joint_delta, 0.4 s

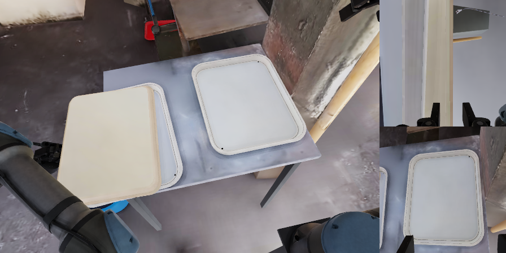R joints -90 -56 -105 -80 102 3, 349 -388 468, 50 19 -85, 4 -98 -20, 88. L joints -46 -172 -59 -179 64 125, 490 428 41, -8 -71 70, -2 71 71, 28. Camera -2 -2 723, 57 -6 -82, -19 -98 -7

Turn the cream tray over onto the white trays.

L486538448510490512499
